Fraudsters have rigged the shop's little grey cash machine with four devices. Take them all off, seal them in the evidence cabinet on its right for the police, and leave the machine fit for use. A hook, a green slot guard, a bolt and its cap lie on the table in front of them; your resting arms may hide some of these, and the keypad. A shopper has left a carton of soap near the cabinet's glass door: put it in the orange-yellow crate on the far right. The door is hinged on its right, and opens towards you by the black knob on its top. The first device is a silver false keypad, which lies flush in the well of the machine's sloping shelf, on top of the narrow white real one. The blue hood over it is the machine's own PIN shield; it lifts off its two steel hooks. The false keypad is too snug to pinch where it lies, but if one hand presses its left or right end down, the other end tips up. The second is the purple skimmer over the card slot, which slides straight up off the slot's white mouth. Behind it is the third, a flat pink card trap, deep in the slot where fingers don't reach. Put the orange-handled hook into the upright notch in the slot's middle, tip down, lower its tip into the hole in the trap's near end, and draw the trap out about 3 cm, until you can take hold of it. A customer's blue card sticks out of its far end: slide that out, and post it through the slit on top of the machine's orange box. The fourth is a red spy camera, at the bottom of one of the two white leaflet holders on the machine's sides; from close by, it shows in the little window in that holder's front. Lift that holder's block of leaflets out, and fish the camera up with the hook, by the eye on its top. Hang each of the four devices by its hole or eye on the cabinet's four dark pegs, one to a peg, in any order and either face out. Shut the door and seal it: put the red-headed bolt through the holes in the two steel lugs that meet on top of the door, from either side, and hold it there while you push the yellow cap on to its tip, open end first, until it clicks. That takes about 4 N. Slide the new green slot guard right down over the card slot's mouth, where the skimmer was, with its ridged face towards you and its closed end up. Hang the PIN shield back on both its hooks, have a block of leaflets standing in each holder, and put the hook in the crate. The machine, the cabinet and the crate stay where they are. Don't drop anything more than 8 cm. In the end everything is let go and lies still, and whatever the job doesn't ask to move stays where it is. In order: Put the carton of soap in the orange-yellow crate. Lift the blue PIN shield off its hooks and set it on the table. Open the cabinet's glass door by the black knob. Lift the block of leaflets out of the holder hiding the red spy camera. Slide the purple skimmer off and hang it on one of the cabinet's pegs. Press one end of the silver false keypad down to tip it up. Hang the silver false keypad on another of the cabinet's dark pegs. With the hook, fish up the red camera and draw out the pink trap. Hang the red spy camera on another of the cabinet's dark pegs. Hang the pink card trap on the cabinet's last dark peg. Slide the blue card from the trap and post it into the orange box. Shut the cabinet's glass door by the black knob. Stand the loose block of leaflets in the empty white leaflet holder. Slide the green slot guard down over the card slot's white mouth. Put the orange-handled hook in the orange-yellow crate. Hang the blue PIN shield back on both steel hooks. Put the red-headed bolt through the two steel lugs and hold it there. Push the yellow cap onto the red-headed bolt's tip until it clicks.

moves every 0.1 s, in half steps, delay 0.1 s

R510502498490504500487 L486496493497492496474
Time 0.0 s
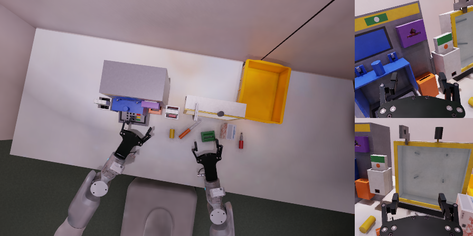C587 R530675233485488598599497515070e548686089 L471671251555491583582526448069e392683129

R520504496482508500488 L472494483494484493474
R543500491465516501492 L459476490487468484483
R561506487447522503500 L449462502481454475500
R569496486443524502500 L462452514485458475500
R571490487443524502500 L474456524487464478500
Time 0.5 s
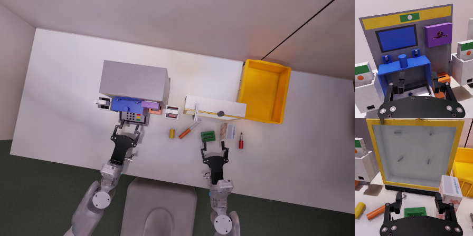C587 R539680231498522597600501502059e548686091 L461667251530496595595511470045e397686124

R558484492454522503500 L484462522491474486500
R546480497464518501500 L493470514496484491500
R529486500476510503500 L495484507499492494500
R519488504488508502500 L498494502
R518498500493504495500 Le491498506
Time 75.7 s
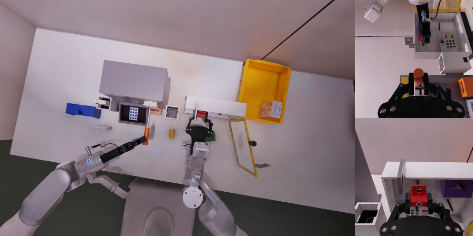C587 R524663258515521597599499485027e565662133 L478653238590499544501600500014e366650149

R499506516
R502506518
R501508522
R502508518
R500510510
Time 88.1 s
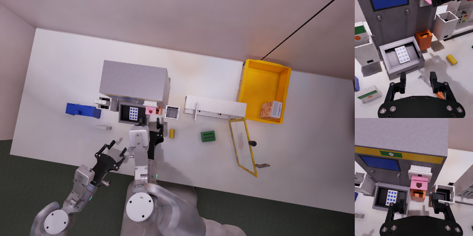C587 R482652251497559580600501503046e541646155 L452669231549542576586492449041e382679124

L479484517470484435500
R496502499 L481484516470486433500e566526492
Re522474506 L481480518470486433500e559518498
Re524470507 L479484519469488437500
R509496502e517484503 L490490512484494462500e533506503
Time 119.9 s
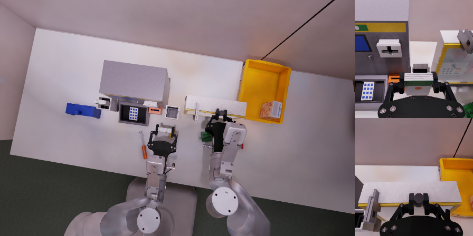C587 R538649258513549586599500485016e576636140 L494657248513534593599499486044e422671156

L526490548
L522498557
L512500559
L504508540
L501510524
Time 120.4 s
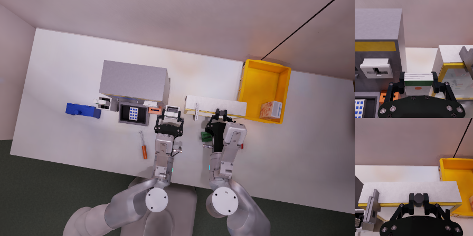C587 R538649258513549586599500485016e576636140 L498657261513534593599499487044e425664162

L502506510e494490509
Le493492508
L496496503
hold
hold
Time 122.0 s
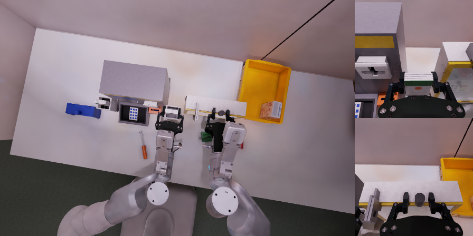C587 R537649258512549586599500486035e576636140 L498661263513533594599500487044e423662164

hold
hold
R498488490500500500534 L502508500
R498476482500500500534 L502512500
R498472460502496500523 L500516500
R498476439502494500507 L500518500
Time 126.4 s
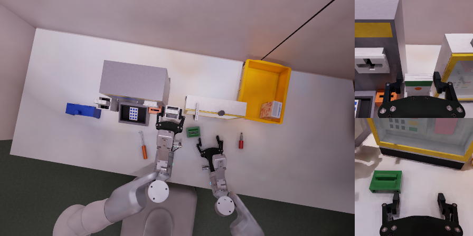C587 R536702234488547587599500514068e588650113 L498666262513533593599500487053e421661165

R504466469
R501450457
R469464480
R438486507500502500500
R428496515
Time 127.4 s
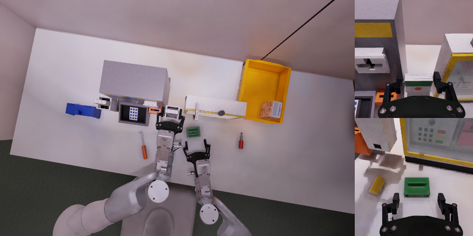C587 R521694231489547588599501512068e585653117 L498666262513533593599500487053e421661165

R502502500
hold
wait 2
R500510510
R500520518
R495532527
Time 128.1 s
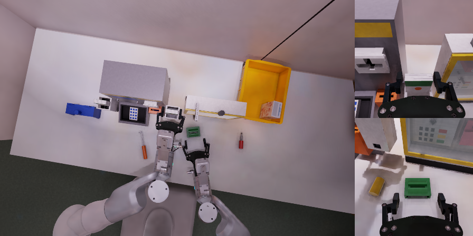C587 R521696233490547588599501511068e583655118 L498666262513533593599500487053e421661165

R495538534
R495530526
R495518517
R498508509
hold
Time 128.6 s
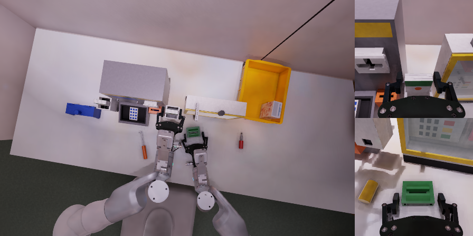C587 R521702239490547587599501511068e579657121 L498666262513533593599500487053e421661165

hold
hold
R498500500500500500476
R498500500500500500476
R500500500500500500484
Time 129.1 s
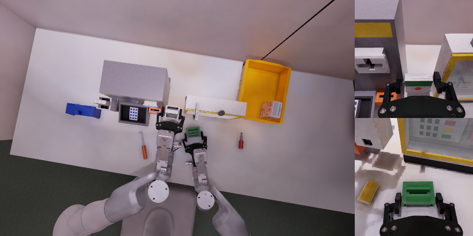C587 R520703239489547587599501512058e579657121 L498666262513533593599500487053e421661165

R500500500500500500491
R500500500500500500490
R500500500500500500490
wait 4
L499494486500500500508
L496488472500500500508
L489478445496502493506
L480468422492502483500
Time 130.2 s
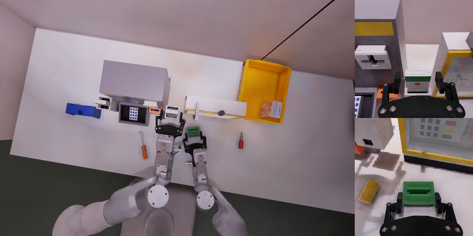C587 R520703239489547587599501512055e579657122 L498664260513533594599500487060e420661165

R504486497 L465478440483504459500
R507470494 L455492462475508438500
R505432497508496490490 L440500478474506432500e445558434
R499406496513490483490 L442500475474506432500e454556426
R474414503526478468490 L443506473470506433500
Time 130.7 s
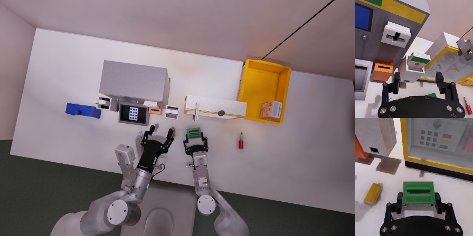C587 R521697238490547588599498513055e581655121 L490659246533538586589458484061e408672155

R455432509537468451490 L440500476472504434500
R438454505536464448490 L440500476472504432500
R438452507536464448490 L440502476472504432500
R438452507536464450490 L443504479472504436500
R443452510536464450490 L445506481473504438500
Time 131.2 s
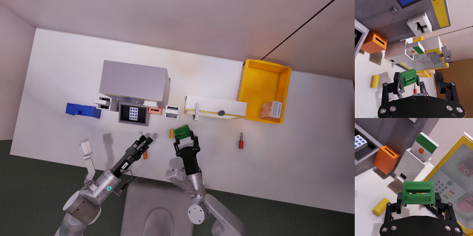C587 R508678239477522595579447532055e583648126 L477658238565527571539408499061e399682135

R441454510536464448490 L467508497478504453500
R443452510538466447490e494472528 L489514515483502467500
R442452508536466450490e493470526 L508506519492500483500
R447456509535468452490 L512506518
R455460509530474459490 L510498510
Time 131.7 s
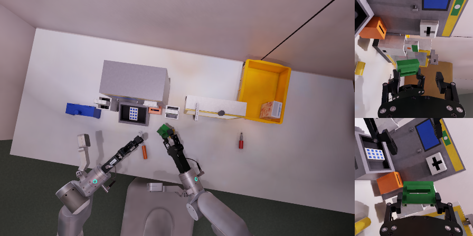C587 R494667241455508589538412527055e582641132 L472659238573515566509401512061e399686128

R463466508524478466490 L505498503
R475478505516486478490
R487484505510492488490
R492494502503496493490
R498496500
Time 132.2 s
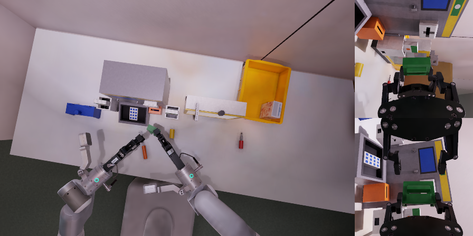C587 R486660242442505581509401513055e581633137 L474659239573515567509401512061e401685129

hold
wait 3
L506502507500498498508
L513504514500498498508
L522504518500498498505
L521502520
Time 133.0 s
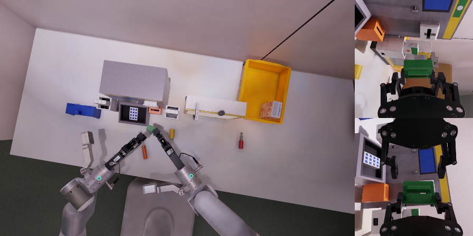C587 R485660242442506581508401513055e581633137 L475659240573514567508401512067e402686129

L517500513
L512500510
L512500510
L510502510
L510500510
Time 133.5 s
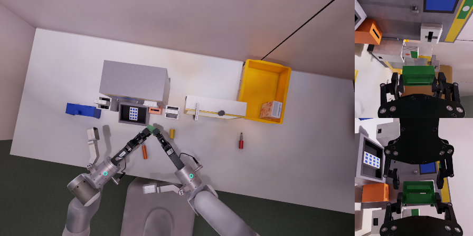C587 R485660242442506581508401513055e581633137 L479660244572514568507401512068e405685132

L508500507
L508500507
L508502509
L508500507
hold
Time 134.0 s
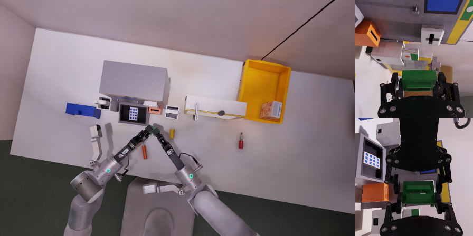C587 R485660242442506581508401513055e581633137 L481661246572514568507401512068e406684134

hold
hold
hold
L500500500500500500477
L500500500500500500477
L500500500500500500484
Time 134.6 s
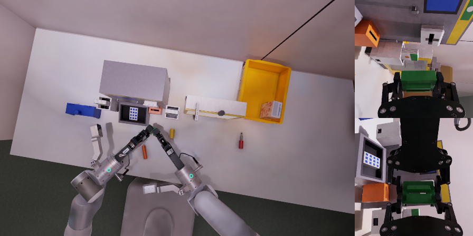C587 R485660242442506581508401513055e581633137 L482660246572514568507401512058e407684134

L500500500500500500490
L500500500500500500490
L500500500500500500490
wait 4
R500500500500500500515
R500500500500500500515
R500500500500500500512
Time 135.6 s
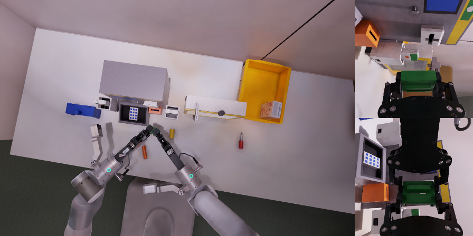C587 R485660242442506581508401513061e581633137 L482660246572514568507401512055e407684134

hold
hold
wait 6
R508500488
R517500476
R539504453495504507500
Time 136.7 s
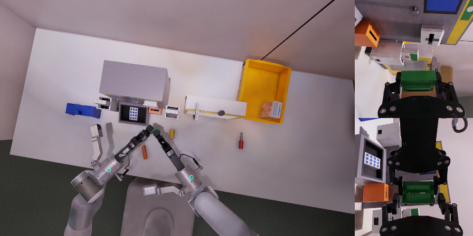C587 R486660241442506581508401513068e582633135 L482660246572514568507401512055e407684134

R554506434491506516500
R546520446477516535500 L498498500501500504490
R532530465465524550500 L498498500501500506490
R518534470462524555500 L498490502508498517490
R523536471463526557500 L499486504512496530490
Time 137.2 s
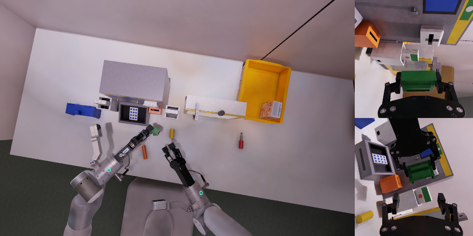C587 R495662230449506586534409526068e589636125 L481660247572515568509401512055e406684135

R523536471463526557500 L499472506520496547490
R521538471460524555500 L498464509525494560490
R521532473464524554500e497544466 L498456509528494566490
R521530473466524552500e495542466 L500456508528496566490
R516530476470520543500 L500456510530496565490
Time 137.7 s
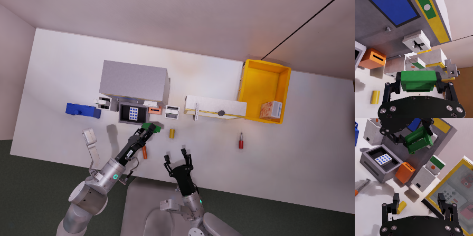C587 R501671222467517593582456537068e589646117 L480655249554534577557418496055e403677147

R512520481477516535500 L498456511530494565490
R510512488484512524500 L500458508528494566490
R509508494493508514500 L500458508528494566490
R504504497497504507500 L500460520528494564490
R502502500 L502462528525494560490
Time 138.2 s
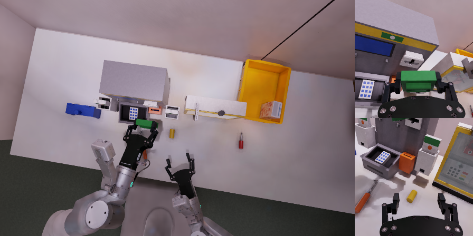C587 R504676219472524593593483532068e588650113 L479647252526538589594468486055e404665160

L502474547515496532490
L504486560506498507490
L496496550502498500490e520492508
L500496531500498498490e519502502
L499502515
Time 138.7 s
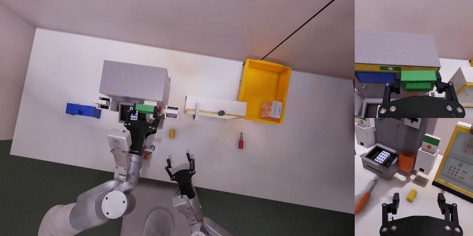C587 R504676219473524593593484532068e588650113 L480642262517534593598489486055e408658167

L499498504
L496496501
L496498501
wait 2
L497500507
L499500513500502498490
L500504510
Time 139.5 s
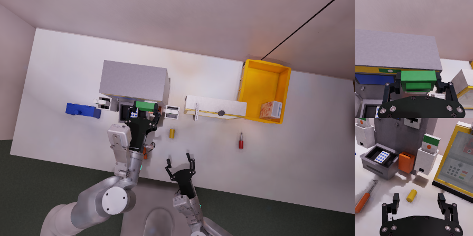C587 R504676219473524593593484532068e588650113 L480643265517535592598488486055e410658167

L497508507
L501512504
L502514502
L504510499
L506508499e513510493
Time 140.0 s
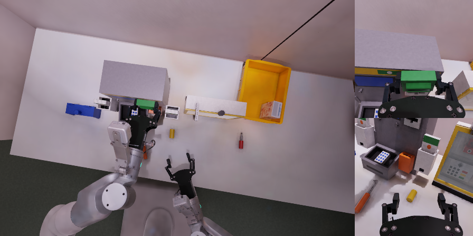C587 R504676219473524593593484532068e588650113 L480644266518535592598487486055e409658167

L508508498502500508490e516508497
L508510498501500514490
L506510499501500516490
L506508499503500516490
L504512499502500510490
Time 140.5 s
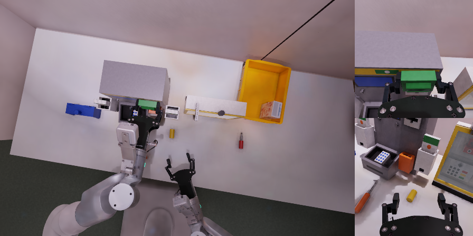C587 R504676219473524593593484532068e588650113 L481645266514535593599496486055e411658167

L502514500
L500510500
L500508500
L500506500
L500506500
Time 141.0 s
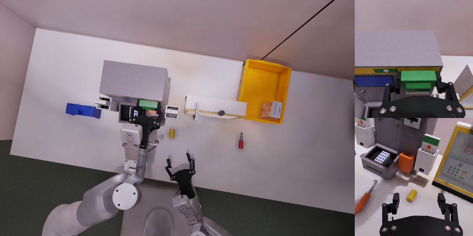C587 R504676219473524593593484532068e588650113 L481647266514534593599499486055e411658167

hold
hold
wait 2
L500506500
L500512500
L500518500
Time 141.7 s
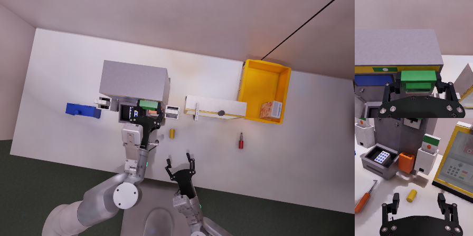C587 R504676219473524593593484532068e588650113 L481648266514534593599499486055e411658167

L500520500
L500514500
L500512500
L500512500
L498514500
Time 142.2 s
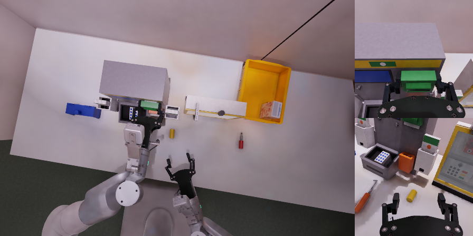C587 R504676219473524593593484532068e588650113 L481651266514534593599499486055e411660166

L498512500e506514491
L500512500e506514491
L500508500
L500504500
L500504500
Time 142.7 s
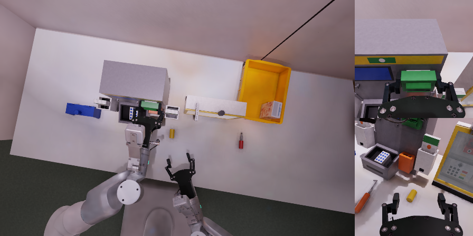C587 R504676219473524593593484532068e588650113 L481654266513534593599499486055e411661165

L500504500
L500504500
L500504500
L500504500
L500504500
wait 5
L500504500498500500515
L500504500498500500515
L500498500500500500511
L500490500
L500490500
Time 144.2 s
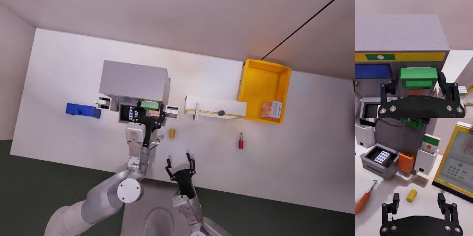C587 R504676219473524593593484532068e588650113 L481656266513536592599499486068e411662164

L500492500
L498494500
hold
hold
hold
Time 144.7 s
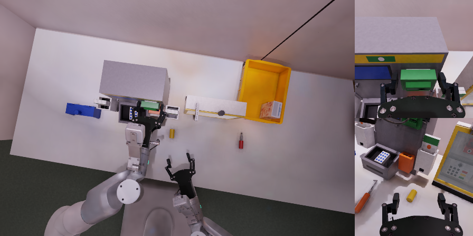C587 R504676219473524593593484532068e588650113 L481654266514535593599499486068e411662164

hold
R500500500500500500465 L497496486
R500500500500500500465 L496490472
R500500500500500500476 L486486444
R500500500500500500493 L474482422502500500500
L438506446506500499500
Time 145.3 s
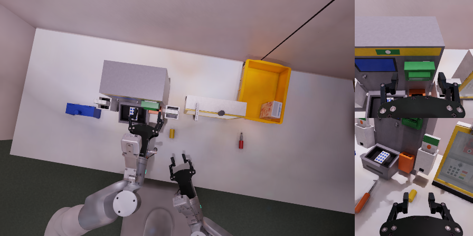C587 R504676219473524593593484532035e588650113 L479651258513534593599499487068e408664161

L407534476508502498500e416542438
R493504497 L386546491508498500500e402532431
R487508497496502501500 L389554488506498499500
R461524490493504504500 L388548491506498501500
R438532486491508506500 L386548493507498503500
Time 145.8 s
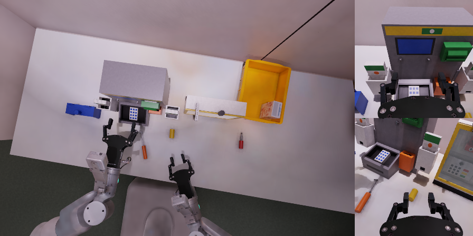C587 R503676219474525593594484531034e587651114 L458656252514527595599498486068e389671149

R414546479486508509500 L388548493509498502500
R403550475484510511500 L388550491509498502500
R401552474484510510500 L389554495509498502500
R401550476484510510500 L391558498511498502500
R420540480488508509500e415558503 L395566504513498501500
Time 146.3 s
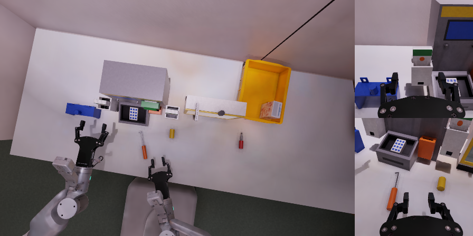C587 R482688214482535592598495521034e569667123 L428666251514515598599499486068e364664130

R433534483489504508500e427548491 L399570505515498501500
R461526490493506506500 L415564505512498500500e490502461
R474514493496504503500 L432556506510498500500e501510473
R487506497 L456538503508498498500
R495502497 L472528502
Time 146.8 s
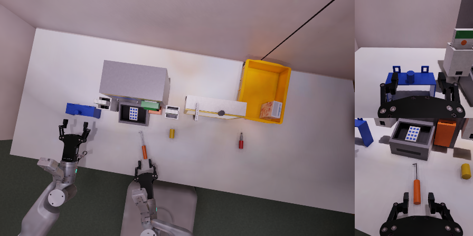C587 R470694211485540590599500516034e554675123 L408678253513502599599500487068e359661121

Re493510487 L488514500
Re493510487 L496508501
R498502498
R496498499
hold
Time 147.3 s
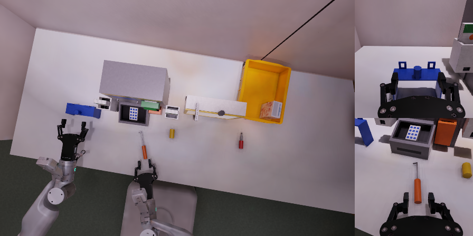C587 R470695211485540590599500516034e553677122 L405681253512501599599500488068e359661120

hold
hold
hold
hold
hold
R500510510 L502506512502502500470
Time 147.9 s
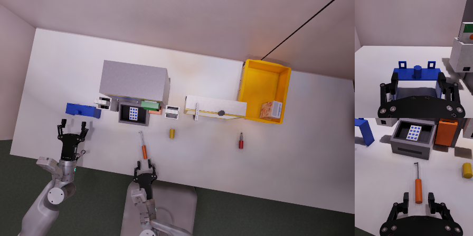C587 R470695211485540590599500516034e553677122 L405681253513501599599499487068e359662120

R500520520 L503510526502502500470
R500530531 L504514540500500500479
R498534537 L508516547500498500494
R498526529 L506512538
R498518519e487506499 L505506525
